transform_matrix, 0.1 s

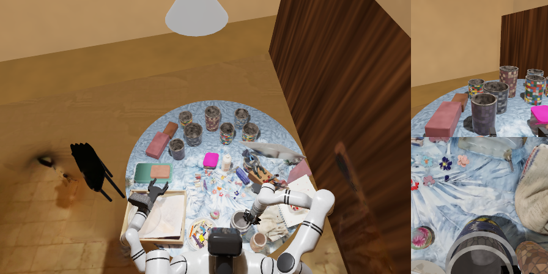R 242 -151 159, -10 10 -99, -40 -92 -5, 8. L 423 317 235, 92 -27 -28, -28 -96 1, 62. Camera -96 50 1432, 56 2 -83, 2 -100 -1
right matrix: 0.911 -0.400 -0.105 0.242 -0.390 -0.915 0.100 -0.151 -0.136 -0.050 -0.989 0.159; gripper: 0.008
left matrix: 0.271 -0.280 0.921 0.423 -0.072 -0.960 -0.271 0.317 0.960 0.007 -0.281 0.235; gripper: 0.062

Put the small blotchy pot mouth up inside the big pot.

right matrix: 0.911 -0.400 -0.102 0.244 -0.390 -0.915 0.108 -0.149 -0.136 -0.058 -0.989 0.160; gripper: 0.000
